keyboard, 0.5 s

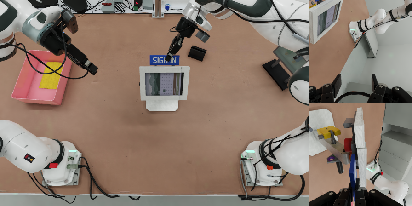R 59 694 478, -49 65 -58, -1 -67 -75, 6. L -205 546 325, 76 45 -48, 31 -88 -35, 59. Camera 1036, 0 93 36, 100 0 0

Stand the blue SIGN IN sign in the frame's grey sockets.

R> a1 r3 w3 z21 L> x1
